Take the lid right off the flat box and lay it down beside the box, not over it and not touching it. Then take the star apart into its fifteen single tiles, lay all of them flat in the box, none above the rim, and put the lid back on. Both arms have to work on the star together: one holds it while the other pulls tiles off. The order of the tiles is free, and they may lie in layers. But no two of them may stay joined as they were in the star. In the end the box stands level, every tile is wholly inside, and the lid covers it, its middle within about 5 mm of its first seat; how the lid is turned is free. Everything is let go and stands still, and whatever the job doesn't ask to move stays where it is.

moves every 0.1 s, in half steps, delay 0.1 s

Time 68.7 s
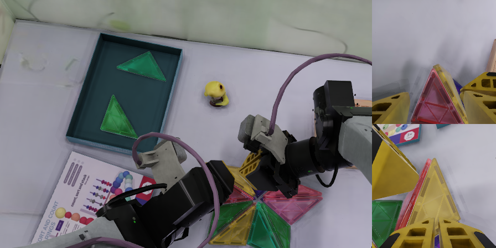C569 R524695302424564496524534591003 L511693299544571555568434531050

L506510501
L504512501
L504512499
L502512500
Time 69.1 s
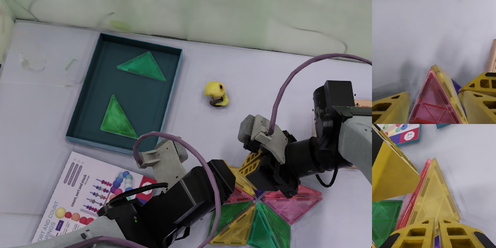C569 R524695302424564496524534591003 L512693299544571555568434531050

L502508500
L500504502
L500502502
hold
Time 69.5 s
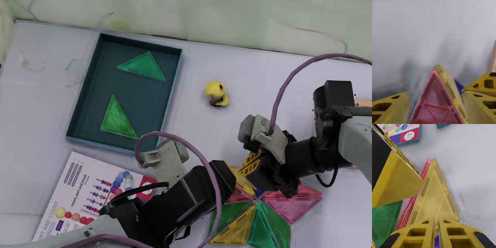C569 R524695302424564496524534591003 L512694299544571554568434531050

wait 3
L498502502500496502500
L497502505
L497502505
L496502503
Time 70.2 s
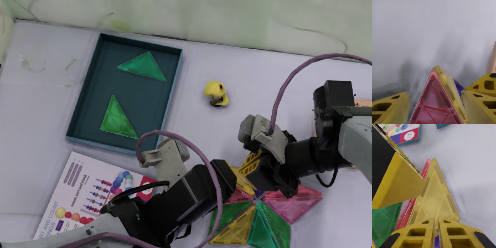C569 R524695302424564496524534591003 L512695299544572554568434531050

L494502503
L494502503
L494500503
L494500503
L496500501
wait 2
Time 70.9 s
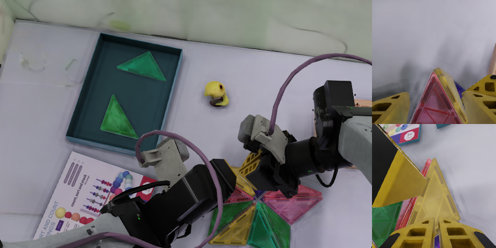C569 R524695302424564496524534591003 L512695299543571555568434532050

hold
hold
hold
L500502498500500500489
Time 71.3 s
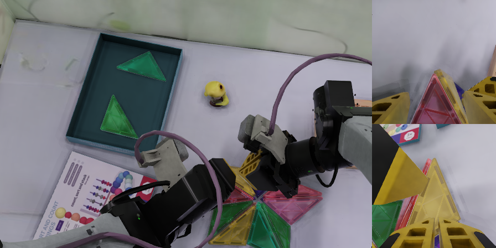C569 R524695302424564496524534591003 L512695300543572555568434533050

L498502498500500500489
L500502498500500500468
L500502498500500500474
L500502498500500500486
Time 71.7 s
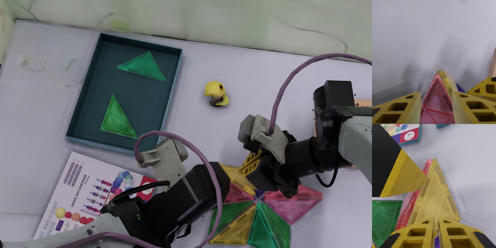C569 R524695302424564496524534591003 L512695300543572555568434533028

L500502498500500500487
L500502498500500500487
R500504498 L498494500
R497506496 L498488500
R497508494 L498484500
R498506498 L500478498
R500506498 L502472500
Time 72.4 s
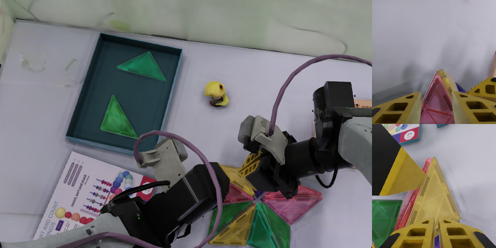C569 R524695302423564496524534591003 L511695299542573555568435534027

L504466501
L505468503
L507470505505500495490
L509472506505500493490
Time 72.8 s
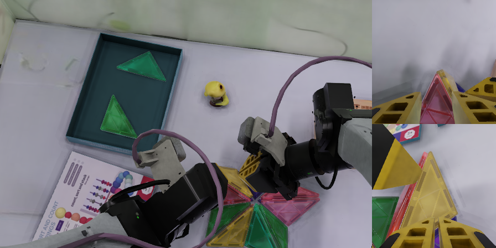C569 R524695302423564496524535591003 L510694299540574554570437535027

L512472508505500493490
L510472508505500493490
L512472508505500493490
L512474508505500493490
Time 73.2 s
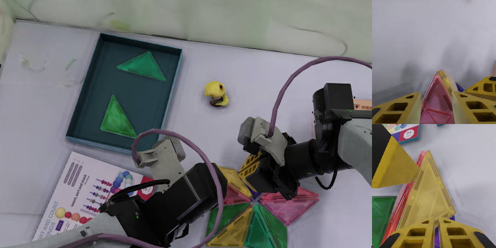C569 R524696302423564496524534591003 L510693299540574554570438535027

L512478508505500493490
L512480508505500493490
L512482508505500493490
L514484508505500493490
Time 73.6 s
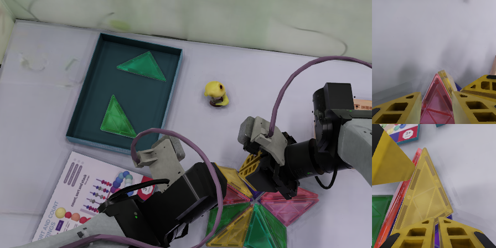C569 R524696302423564497524533591003 L510693299540574554570438535027

L512484508505500493490
L512486508505500493490
L512486508505500493490
L511486506505500493490
L511486506505500493490
L510488508505500493490
L509488506505500495490
L509488506503500495490
L509490506503500495490
L507490507503500495490
L509490506503500495490
L505486503503500495490
L503480504
L501482504
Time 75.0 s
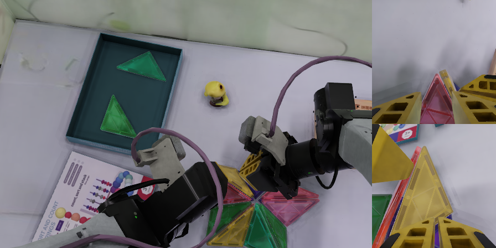C569 R525696302423564497525533591003 L510692299540574554570437534027

R497500496 L502484502
R497500493 L502492500
R497500493 L502494500
R497500493
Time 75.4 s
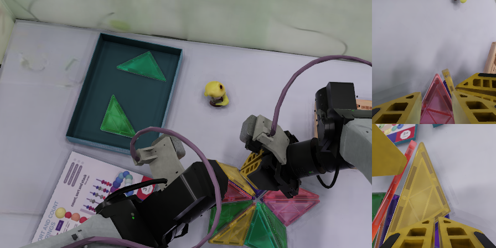C569 R525696303423564498525533591003 L510690299541572555569435533027

R494500491
R494500491
R494500491
R494500491
R494500491 L493492495
R494500491 L482486493
R494500491 L471476487
R497498496 L446498472490500512490
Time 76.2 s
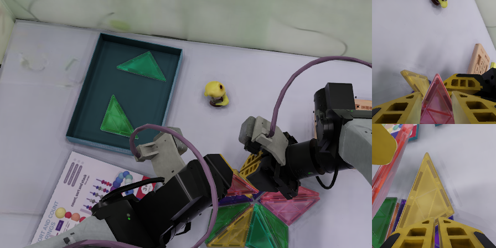C569 R525696302424564496524534591003 L513681301549563560561426528027

R503498504 L427560459477500531490
R503498506 L428600457470502543490
R503498506 L432624456466502547490
R503498506 L434626456466504547490
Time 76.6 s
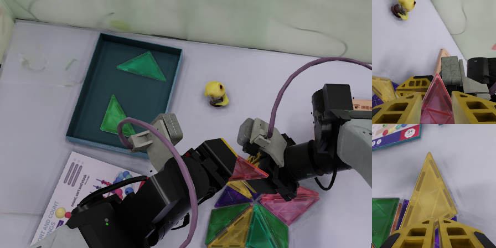C569 R524696301424564496524535591003 L514669303554553565552418523027

R501498504 L437624457468504545490
R501498504 L437622457468504545490
R501498504 L441618457468504545490
R501498504 L449600459471504540490
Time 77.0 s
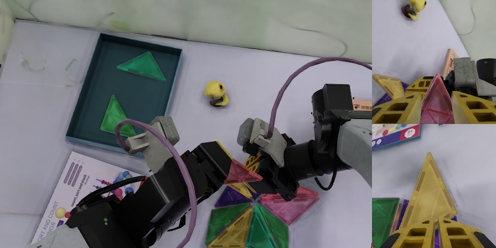C569 R524696301424564496524535591003 L511674302552558563556421526027

L459574467478504533490
L466550474484502523490
L474536481489500518490
L479526486491500514490
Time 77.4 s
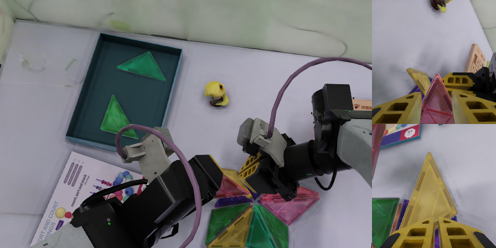C569 R524696301424564496524535591003 L507682298546568557565430531027

L484518489494500509490
L489512494495500507490
L495506497
hold
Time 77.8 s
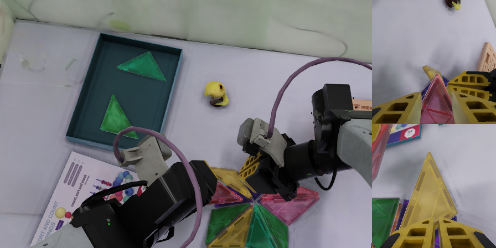C569 R524696301424564496524535591003 L506684297543572555568434533027

hold
L502496502
L502496502
L502496502
L502496502
L502496502
L502496502
L502496502
L502496502
R503484507 L488498511496498501490
R507468515 L475500519493496503490
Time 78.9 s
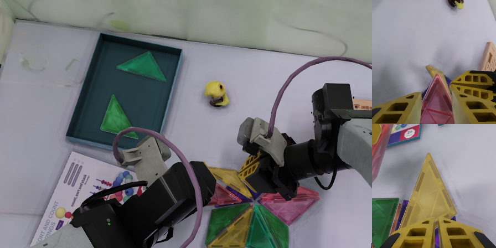C569 R524695302424564496524534591003 L505685297542572555568435533027

R506454511 L450502538483492509490
R504450497 L436502549478492514490
R503456483475522497514 L422504568469492518490
R506462478452546495514 L413514574460494524490
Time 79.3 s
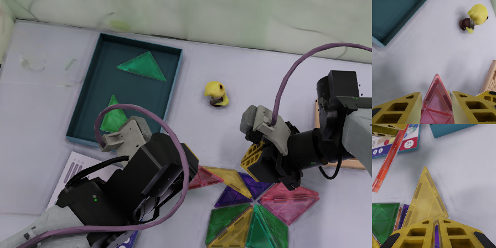C569 R525689304424565497526534590009 L495684308533578552567441546027

R512472477431568493507 L409522579454496525490
R519484472421578491500 L413522578450498526490
R524498467413584491500 L420522579448498526490
R528506466410588489500 L424522582448496524490
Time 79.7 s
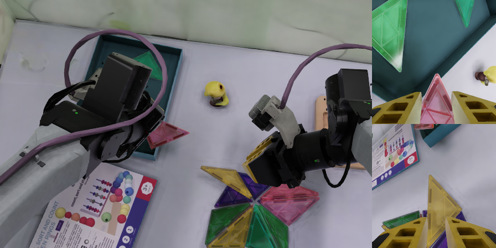C569 R526683303424565502549554568016 L481685325520590539567458561027

R530510468410588487500 L432524579448496524490
R531510470410588487500 L437526571446494525490
R533510471412588487500 L448530555449494522490
R532512467412590487500 L455530541451494522490
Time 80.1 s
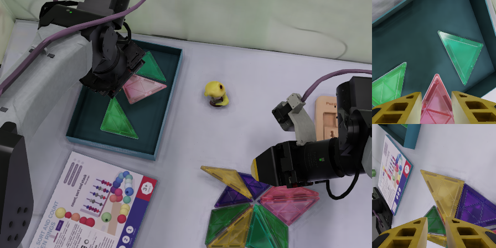C569 R530683300428569505569570516016 L472688346509597522566478572027

R532512465411590485500 L463534511457496521490
R532514465409588485500 L470536494463496519490
R534514467409588485500 L476544472471498516490
R536514466411590485500 L480548469478498510490
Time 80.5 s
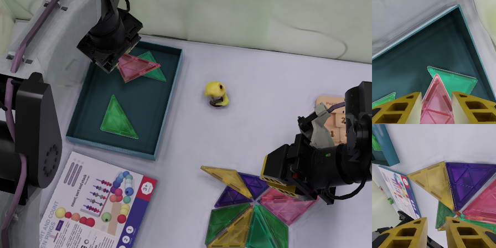C569 R535683295434575504564559451016 L469693355502600508565493576027

R535512469413588484500 L482546473483498509490
R535512471415588484500 L486546478487498507490
R530516476415586484500 L486544480487498507490
R526522479415586484500 L487538484489498506490
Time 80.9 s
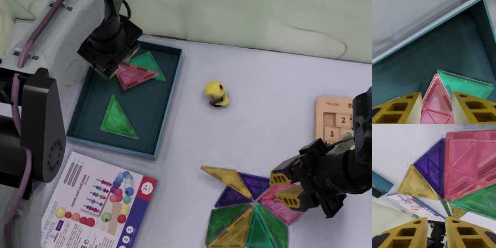C569 R538684291437578500540532414016 L468696354501600504565496576027

R519522484438562486500 L487530484491498506490
R516520487457538488500 L487524484491498506490
R514516489476520490500 L486522482489498506490
R512514489484510491500 L487518484491498506490
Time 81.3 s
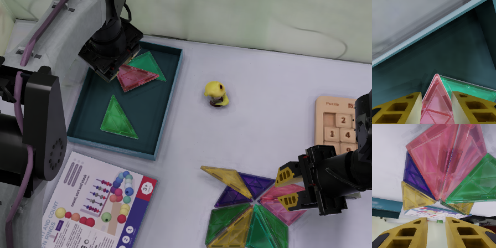C569 R539685290439579497514506401016 L468698354501600504565496576027

R512514489488504492500 L487518484491498506490
R510514490491502494500 L489516484491500506490
R509512492493500495500 L491512485493500503490
R507508495 L496508489494500503490
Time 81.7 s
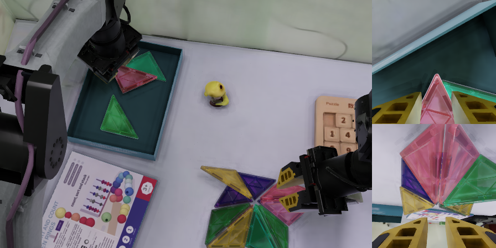C569 R540686289441580495511502401016 L467699354500600503565498576027

R503504495 L497504493
L499500496
hold
hold
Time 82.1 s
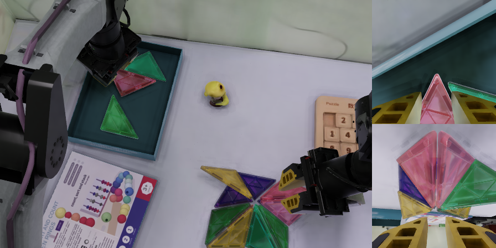C569 R541686289442581494511500401016 L466700352498600501565501576027

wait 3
L501496496
L500494490
L500494490
L502490498
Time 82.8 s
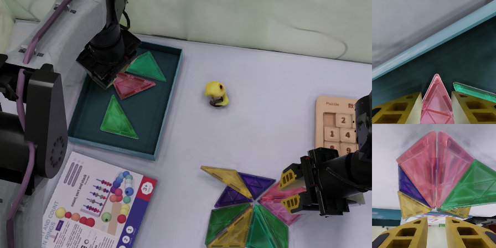C569 R541686289442581494511500401016 L466701351498600498565503576027

L504484509506500499490
L504484509506500499490
L504484509506500499490
L504484509506500499490
L504484509506500499490
L504484509506500499490
L504484509506500499490
L503484507506500499490
L503486507
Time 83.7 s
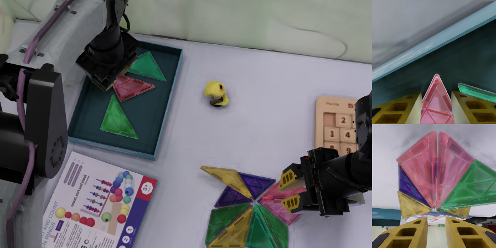C569 R541686289442581494511500401016 L466702351498600498565503576027

L503488506
L503488506
L501488506
L501490504
L500496502
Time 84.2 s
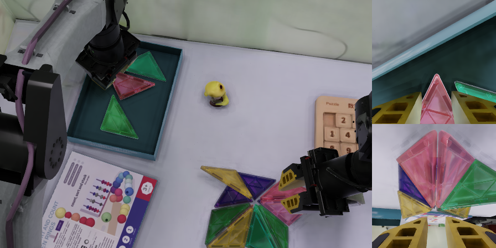C569 R541686289442581494511500401016 L466700351498600500565501576027

hold
hold
hold
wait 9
L500502498498500500514
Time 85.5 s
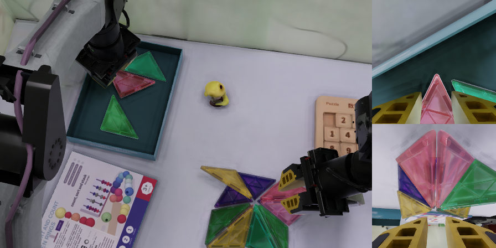C569 R541687289442581494511500401016 L466700352498600501565501576027

L500502498500500500513
L500502498500500500510
hold
hold
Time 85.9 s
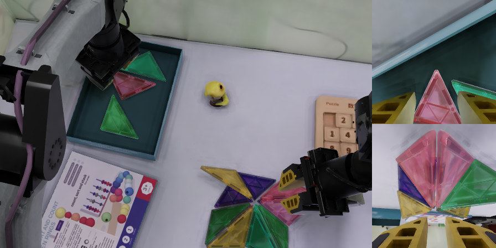C569 R541687289442581494511500401016 L466700352498600501565501576038

hold
R498510500 L500488500
R496520501502502500500 L500476500
R494526503 L500458500
R496528509 L500440502
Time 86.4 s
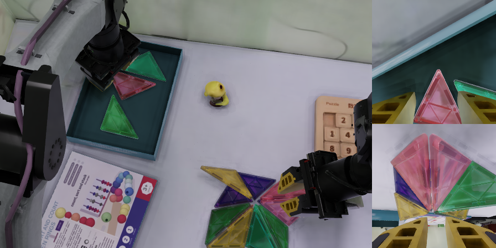C569 R540688287442581493511499401016 L466700351498600500565501576038

R496524513 L507436495504514499511
R494522513 L513440483506526499511
R496516513 L526448458510550500506
R496512513 L543456437513572502500
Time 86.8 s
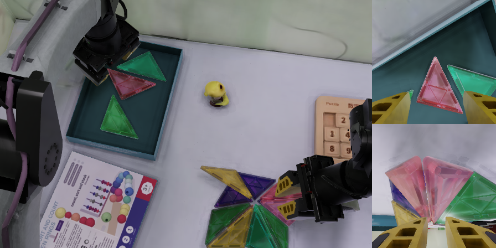C569 R540691287441581494510500401016 L467691351499600503568498573049

R498510511 L558464423517590503500
R500510508 L566464430523600502500
R500508508 L567468438527604503500
R500508508 L566472440529604502500
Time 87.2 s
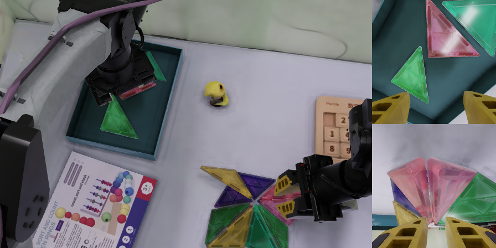C569 R540692288441581494510500401016 L475685335500600508592497540049

R500508508 L568478440531604504500
R500508508 L569482438531604504500
R499508506 L571484437531604504500
R500504502 L572484439533602504500
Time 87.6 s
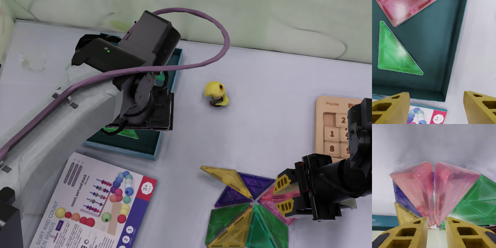C569 R539693289441581495510501400016 L485682319507598520598497483049

L572486439536602505500
L573488437536600505500
L575490436538600505500
L577492436537598503500
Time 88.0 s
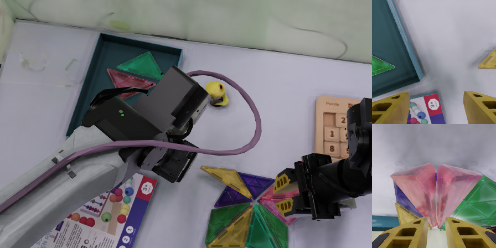C569 R539693289441581495509501400016 L494680306515595527581504442049

L577494434539596503500
L581494435541596502500
L583496433543594502500
L585498435543592500500
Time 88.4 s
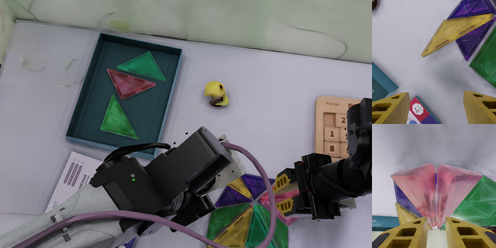C569 R539693289441581495509501400016 L503681292527591531544517412049

L585502435545590499500
L587502434546590497500
L589506434548588495500
L593506433547588493500
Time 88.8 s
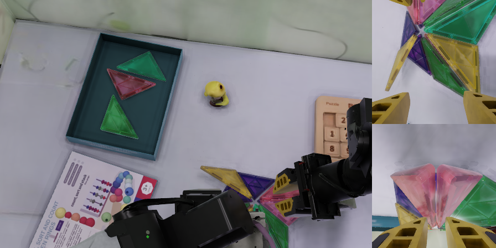C569 R539693289441581495509501400016 L514685276540586531494537407049

L593508443547580491500
L592514449545576489500
L580520470537560491500
L570520482531550492500
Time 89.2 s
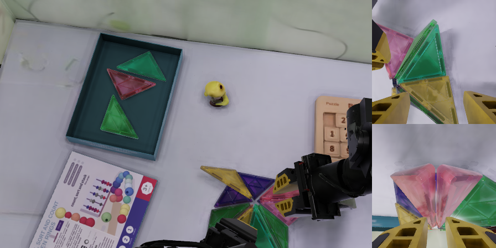C569 R539693289441581495509501400016 L523688268552580530464552422049

L554506496522534490500
L542498496514522489500
L532496496508514490500
L526498495505510493500
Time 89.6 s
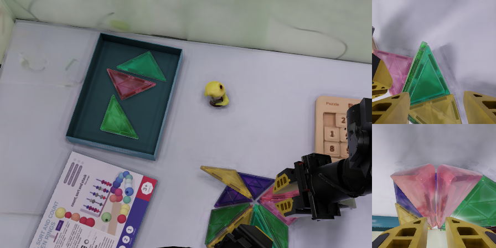C569 R539693289441581495509501400016 L528690267557577529454559434049

L521500494503508495500
L519504494501508496500
L515504495499506496500
L511500496
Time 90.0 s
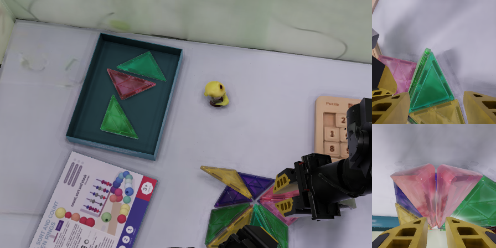C569 R539693289441581495509501400016 L530690267559575529453562437049

L506498497
L504500497
hold
hold
